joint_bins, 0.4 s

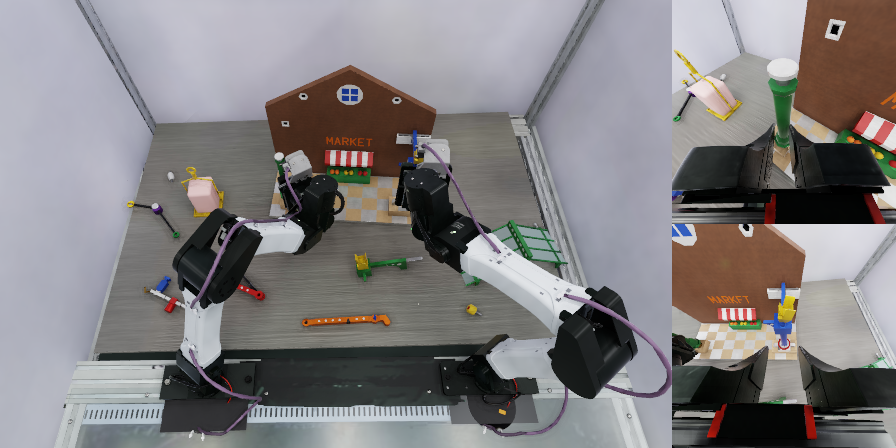R joints 36 74 53 -2 38 16, 369 -160 223, 95 -8 -31, -9 -100 -2, 46. L joints -39 116 63 35 -69 -17, 456 145 116, 84 52 -12, 53 -85 0, 19. Camera -162 7 966, 50 1 -87, -1 -100 -2

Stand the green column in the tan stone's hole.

128 128 128 128 128 128 137 128 129 127 130 128 128 0
